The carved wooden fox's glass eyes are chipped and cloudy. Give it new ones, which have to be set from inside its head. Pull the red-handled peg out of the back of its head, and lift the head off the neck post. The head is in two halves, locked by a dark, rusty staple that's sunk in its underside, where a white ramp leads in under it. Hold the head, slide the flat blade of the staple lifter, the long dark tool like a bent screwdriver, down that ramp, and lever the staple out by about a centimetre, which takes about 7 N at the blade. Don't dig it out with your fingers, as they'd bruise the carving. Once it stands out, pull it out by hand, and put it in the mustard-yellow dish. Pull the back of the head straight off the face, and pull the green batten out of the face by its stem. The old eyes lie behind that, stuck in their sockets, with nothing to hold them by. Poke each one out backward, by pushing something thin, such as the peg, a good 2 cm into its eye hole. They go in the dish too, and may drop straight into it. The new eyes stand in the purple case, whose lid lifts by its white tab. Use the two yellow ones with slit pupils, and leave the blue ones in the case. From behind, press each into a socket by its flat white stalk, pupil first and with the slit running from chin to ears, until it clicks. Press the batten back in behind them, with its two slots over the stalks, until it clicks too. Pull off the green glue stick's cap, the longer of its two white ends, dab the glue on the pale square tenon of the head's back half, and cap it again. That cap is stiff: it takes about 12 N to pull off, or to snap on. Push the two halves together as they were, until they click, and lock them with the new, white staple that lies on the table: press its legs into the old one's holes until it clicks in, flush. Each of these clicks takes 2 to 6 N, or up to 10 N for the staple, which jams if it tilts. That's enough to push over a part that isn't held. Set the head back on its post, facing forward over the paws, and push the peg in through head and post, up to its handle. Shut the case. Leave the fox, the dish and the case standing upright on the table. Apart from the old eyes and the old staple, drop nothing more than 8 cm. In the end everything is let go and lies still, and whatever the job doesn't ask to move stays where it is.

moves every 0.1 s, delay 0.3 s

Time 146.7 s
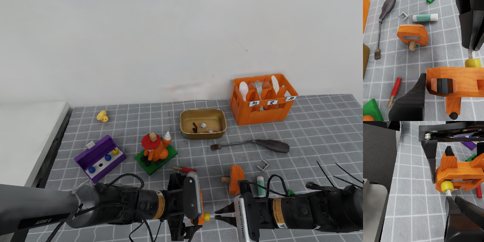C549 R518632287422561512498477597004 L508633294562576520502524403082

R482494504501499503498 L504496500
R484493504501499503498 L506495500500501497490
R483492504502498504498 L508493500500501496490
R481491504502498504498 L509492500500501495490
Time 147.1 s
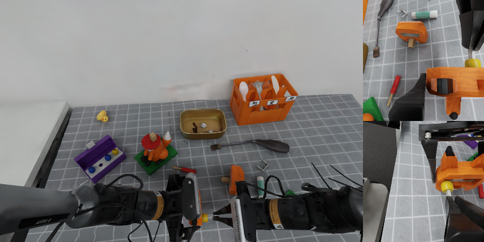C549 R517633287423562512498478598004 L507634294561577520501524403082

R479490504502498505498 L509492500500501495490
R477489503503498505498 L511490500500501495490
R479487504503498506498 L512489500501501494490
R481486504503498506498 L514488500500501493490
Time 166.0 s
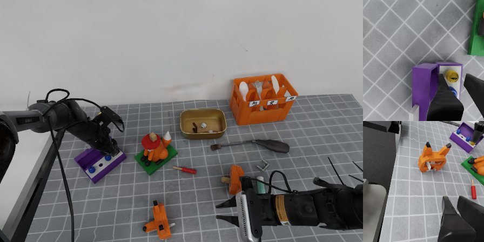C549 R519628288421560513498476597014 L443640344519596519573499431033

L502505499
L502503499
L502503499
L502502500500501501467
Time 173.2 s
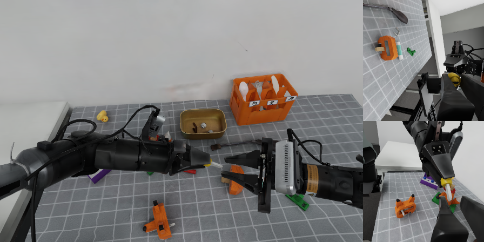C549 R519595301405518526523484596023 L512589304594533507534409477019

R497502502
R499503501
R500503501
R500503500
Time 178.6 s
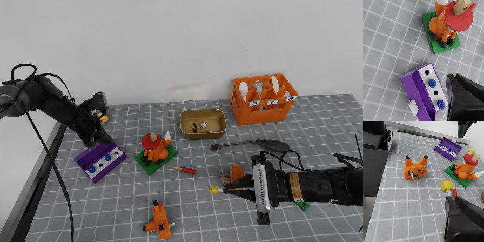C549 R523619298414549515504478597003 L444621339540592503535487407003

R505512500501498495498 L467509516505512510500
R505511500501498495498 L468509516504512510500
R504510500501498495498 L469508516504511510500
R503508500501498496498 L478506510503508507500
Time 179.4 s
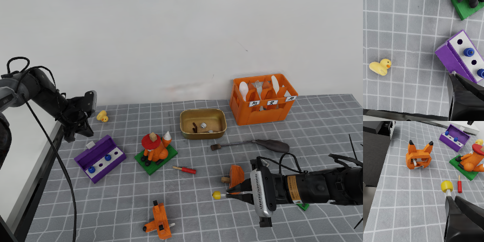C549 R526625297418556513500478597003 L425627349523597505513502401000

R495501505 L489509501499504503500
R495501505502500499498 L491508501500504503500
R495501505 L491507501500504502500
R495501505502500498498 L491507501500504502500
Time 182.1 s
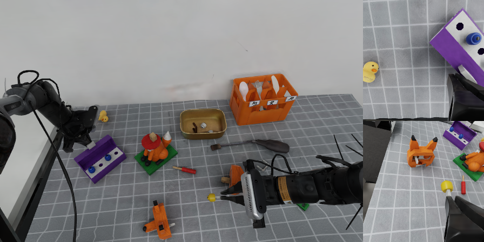C549 R523628297420559512497477597003 L423635345516599502501502400000

L524501482499499498500
L519502487
L516504490
L514505491
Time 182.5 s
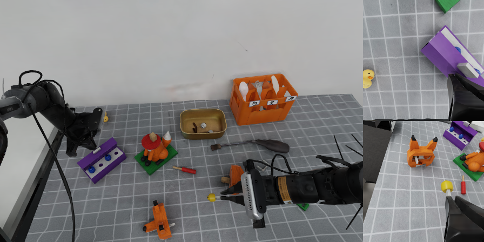C549 R523628297420559512497477597003 L429632339516599502500502400000

L514505492
L512504494
L510504495
L510504496
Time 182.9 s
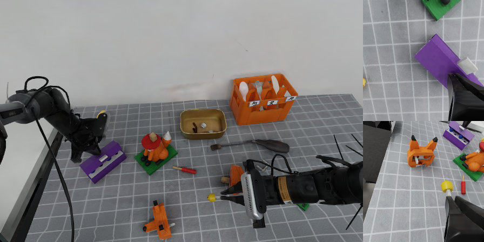C549 R523628297420559512497477597003 L432634336517599501500501400000

L508502497
L508502498
L508503497
L508502498
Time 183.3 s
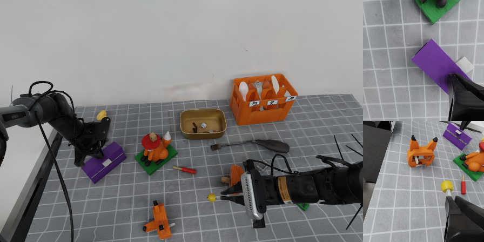C549 R523628297420559512497477597003 L434636334517599500500500400000

L506501498
L506501499
L506500499
L506500498
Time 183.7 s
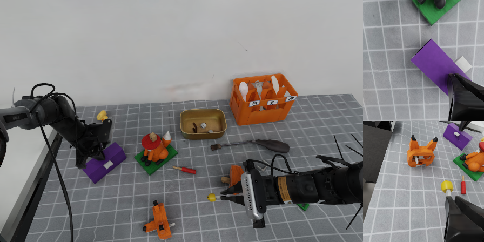C549 R523628297420559512497477597003 L435637334517599501500501400000

L506501498
L505501498
L504500499
L502500499
L501501500
L500500500
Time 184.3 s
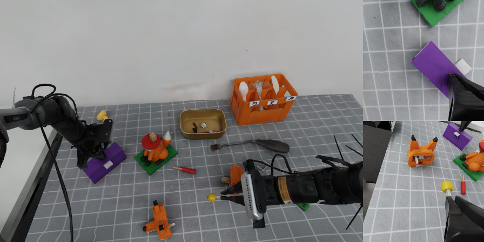C549 R523628297420559512497477597003 L436637334517599502501501400000

hold
L500490499
L499480499
L508476496504498504500
L516475495509496508500
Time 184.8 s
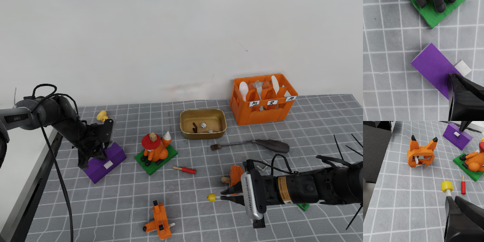C549 R523628297420559512497477597003 L436637333517598502502501400000

L520491493514493511514
L519506492518491513514
L515515492520491511526
L513515493520491509518
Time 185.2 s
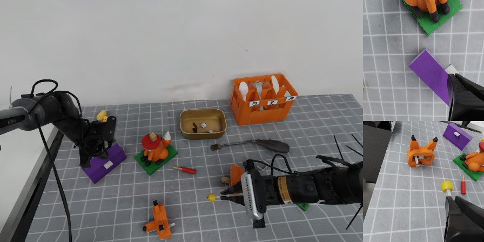C549 R523628297420559512497477597003 L441631331513599506504505400002

L510511494519492505525
L510508495518493502518
L507505494516496498525
L506502492515498495518
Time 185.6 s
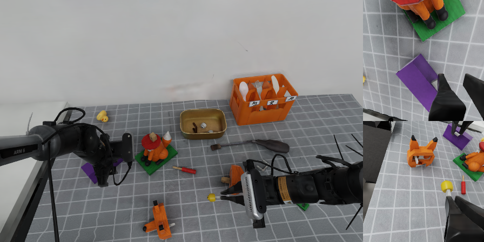C549 R523628297420559512497477597003 L447638325500597524512524404035

L498499487512500494525
L492497483510501493518
L492493478509502491524
L494491474508502488517
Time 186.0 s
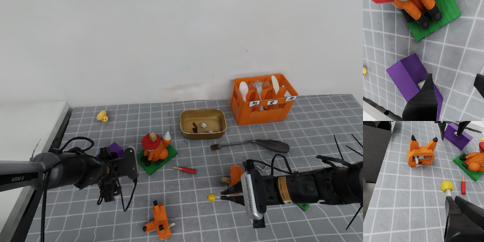C549 R523628297420559512497477597003 L449641320499593538518537409069

L509490476505502483509
L524490478502502479500
L536490479498502478500
L540491481495501478500
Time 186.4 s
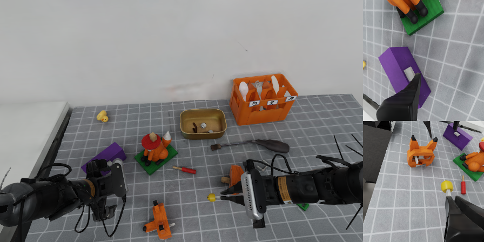C549 R523628297420559512497477597003 L447641311509589545522543412098

L527493489496500485500
L527494487494501486500
L531494483493501485500
L526495486494501488500
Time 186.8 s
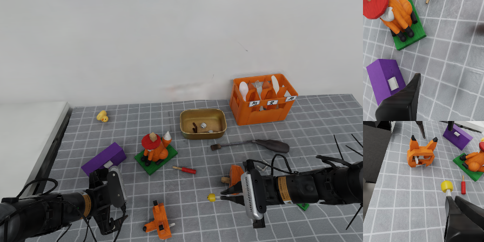C549 R523628297420559512497477597003 L457638303529586542531533411099

L526496485493502489500
L526496485493503489500
L526496484492503489500
L523499485493504492500
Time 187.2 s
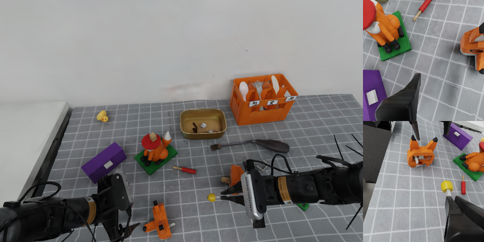C549 R523628297420559512497477597003 L465637298541584535535521409099

L519501487494504495500
L515503489495505496500
L512502492496503497500
L511501494497503497500
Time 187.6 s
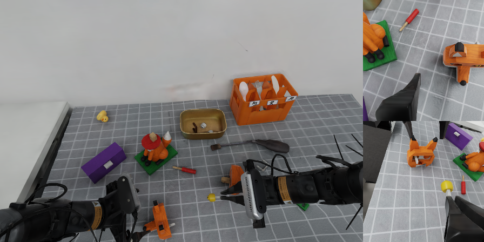C549 R523628297420559512497477597003 L473636292550582527534510407099

L509501495497503497500
L509501496497502497500
L509501496497502497500
L509501497498502498500
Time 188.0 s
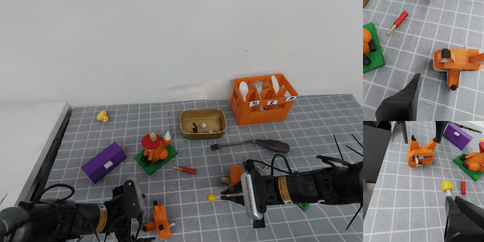C549 R523628297420559512497477597003 L476637289553582522531505405099

L506500499
L504499500
L502499501
L502499501
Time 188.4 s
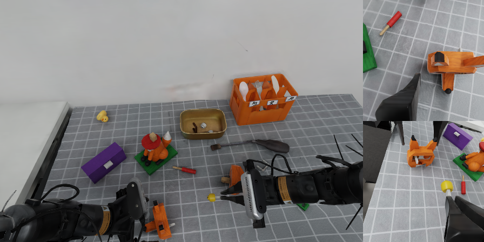C549 R523628297420559512497477597003 L478638287555582518530501405099

L502499502
L502499502
L502499501
L501498502
L501498502
L501499502
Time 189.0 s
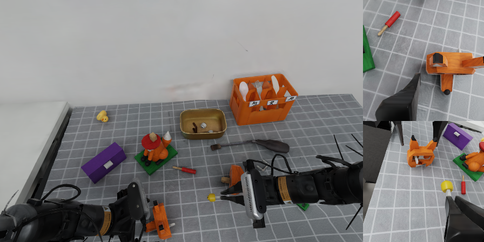C549 R523628297420559512497477597003 L479638287555581518530500405099

L500499502
hold
hold
hold
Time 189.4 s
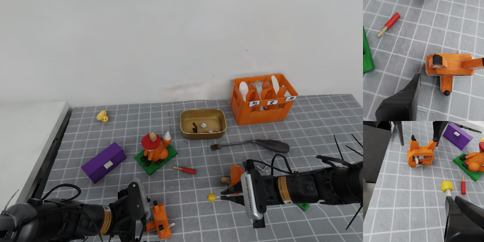C549 R523628297420559512497477597003 L479638287556581518530500405099

hold
L505506501
L509510503
L511512504
L509511505
L507509504
L506508504501500500500
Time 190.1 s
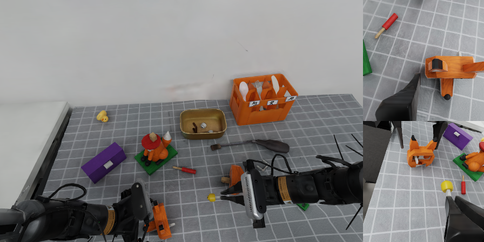C549 R523628297420559512497477597003 L481640287556581517528500404099

L506507503
L506506502
L507506502
L505504502
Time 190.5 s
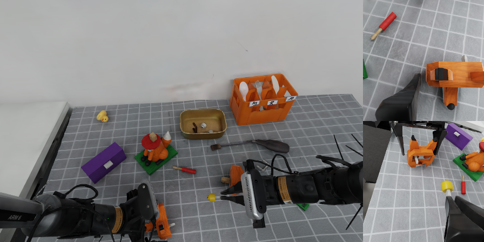C549 R523628297420559512497477597003 L483643289556581517529500404099

L503502502
hold
hold
hold
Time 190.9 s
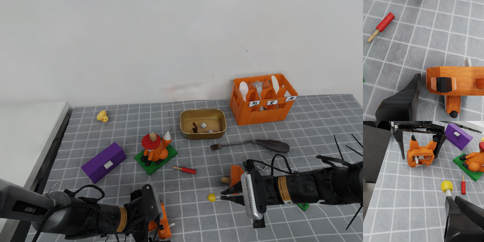C549 R523628297420559512497477597003 L485645289556581517528501404099

L501500499500499499460
L501500500500499499460
L500500499500500500460
L499500498499500500460
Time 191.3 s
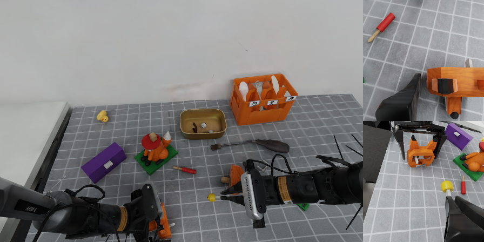C549 R523628297420559512497477597003 L485645289556581517528501404091

L499501498499500500460
L499501498500500500460
L499500499
hold
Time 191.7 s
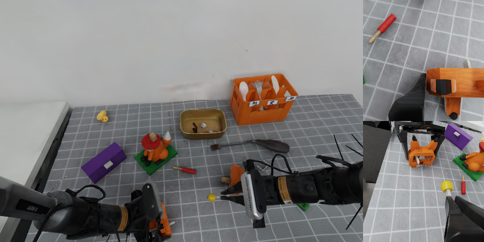C549 R523628297420559512497477597003 L485645290557581518529501404082

hold
hold
L499494499
L499488499
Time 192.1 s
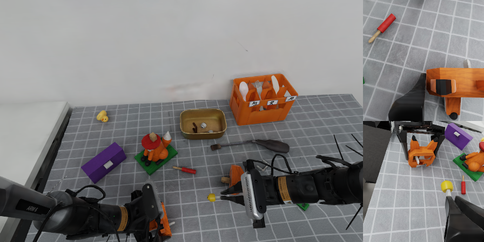C549 R523628297420559512497477597003 L485645289557580518529501404082

L502477502502501501490
L505470506505502501490
L518474511510507500490
L530480513512512499490
L537485514514515499490
